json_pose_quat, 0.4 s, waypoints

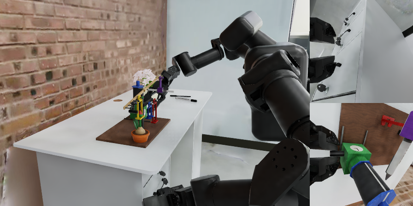R 541 -199 43, 40 59 -70, 86 1 50, 15. L 305 213 -181, 53 -53 -67, 47 -47 74, 30. Camera 55 958 423, 34 -90 -27, -94 -35 0
{"right": {"position": [0.541, -0.199, 0.043], "rotation": [0.036, -0.590, -0.709, -0.385], "gripper": 0.015}, "left": {"position": [0.305, 0.213, -0.181], "rotation": [0.376, 0.844, 0.350, 0.155], "gripper": 0.030}}

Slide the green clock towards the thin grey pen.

{"right": {"position": [0.533, -0.199, 0.043], "rotation": [0.039, -0.588, -0.709, -0.387], "gripper": 0.006}, "left": {"position": [0.304, 0.213, -0.182], "gripper": 0.031}}
